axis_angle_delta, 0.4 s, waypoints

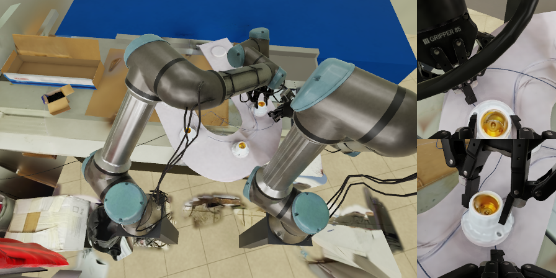R 475 -246 28, 33 42 -84, 79 -62 0, 1. L 504 -192 61, -40 -19 -89, -42 91 0, 44. Camera -144 39 942, 46 0 -89, 5 -100 2

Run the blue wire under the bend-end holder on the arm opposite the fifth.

right position: 0.0 0.0 0.0; gripper: 0.0
left position: 0.0 0.0 -0.4; rotation: 0.02 0.99 0.15 0.1; gripper: 0.4
